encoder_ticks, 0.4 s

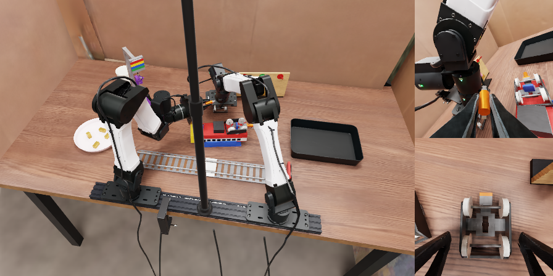R joints 31 135 104 -34 9 17, 500 12 36, 48 10 -87, 21 -98 0, 80. L joints -18 95 22 71 38 32, 335 41 178, 57 -82 -1, -71 -49 -51, 12. Camera -472 -96 919, 65 11 -75, 17 -99 0
2397,3580,3235,1660,2149,2237,80,1843,3125,2301,2858,2485,2411,12

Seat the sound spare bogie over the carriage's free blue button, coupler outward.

2395,3608,3261,1669,2150,2242,80,1843,3125,2301,2858,2485,2411,0
